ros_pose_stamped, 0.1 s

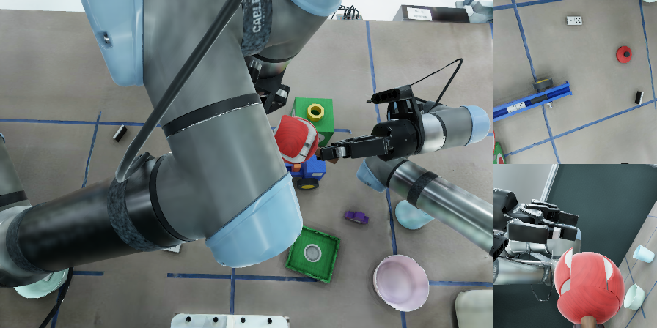R 416 -166 274, -26 96 9, 40 19 -90, 16. L 469 7 356, 19 23 -95, 21 94 27, 60. Camera 195 -22 807, 35 0 -94, 2 -100 1
right_pose: {position: {x: 0.4157, y: -0.1660, z: 0.2743}, orientation: {x: -0.633, y: -0.236, z: -0.068, w: 0.735}}
right_gripper: {position: 0.0159}
left_pose: {position: {x: 0.4691, y: 0.0074, z: 0.3561}, orientation: {x: 0.119, y: 0.981, z: 0.129, w: 0.079}}
left_gripper: {position: 0.0603}

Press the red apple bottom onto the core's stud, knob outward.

right_pose: {position: {x: 0.4157, y: -0.1660, z: 0.2742}, orientation: {x: -0.633, y: -0.235, z: -0.068, w: 0.734}}
right_gripper: {position: 0.0000}
left_pose: {position: {x: 0.4706, y: 0.0693, z: 0.2529}, orientation: {x: -0.019, y: 0.992, z: 0.097, w: 0.084}}
left_gripper: {position: 0.0599}
